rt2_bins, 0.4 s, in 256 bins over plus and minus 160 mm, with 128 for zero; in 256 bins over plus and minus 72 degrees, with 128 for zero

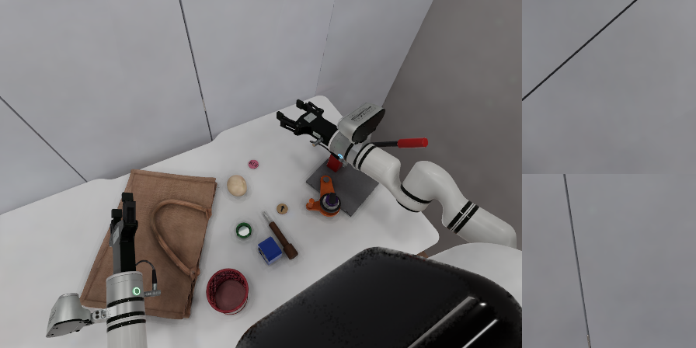R 504 -224 241, 95 26 -16, 24 -97 -9, 59. L 440 199 237, 98 -20 -1, -12 -61 79, 59. Camera 103 65 776, 45 -23 -86, -46 -89 0

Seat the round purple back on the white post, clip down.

0 89 126 109 127 165 114 0 97 92 131 85 155 113 0
